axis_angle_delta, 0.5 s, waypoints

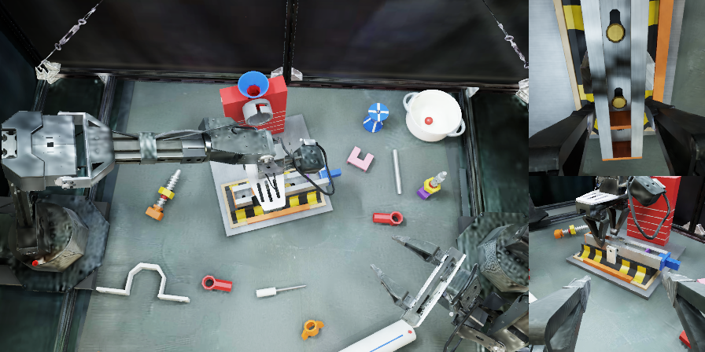R -22 -186 162, 60 80 -6, 80 -60 3, 60. L 121 49 67, 1 -1 -100, -96 -29 -1, 40. Camera -180 24 943, 36 2 -93, 5 -100 0

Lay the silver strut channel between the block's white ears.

right position: 0.0 0.0 0.0; rotation: -0.23 0.90 0.36 0.1
left position: -0.1 0.3 -0.2; rotation: 0.75 0.66 -0.01 0.1; gripper: 0.0
